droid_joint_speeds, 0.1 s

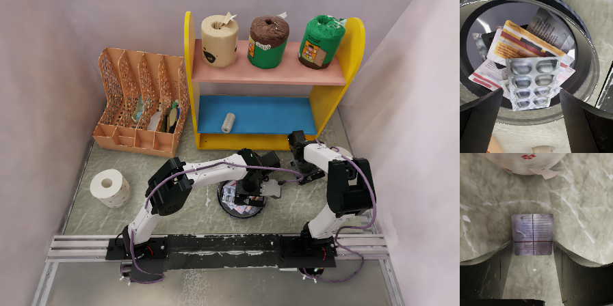R joints 6 96 52 -44 30 83, 276 -327 18, 10 -49 -87, -98 -22 1, 56. L joints -65 122 101 -62 5 34, 182 -66 62, -2 -14 -99, -99 16 0, 78. Camera -175 24 944, 52 -5 -85, -2 -100 4

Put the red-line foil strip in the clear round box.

[0.00, 0.00, 0.00, 0.00, 0.00, 0.00, 0.53, 0.05, -0.12, 0.12, -0.20, 0.03, -0.04, 0.13]
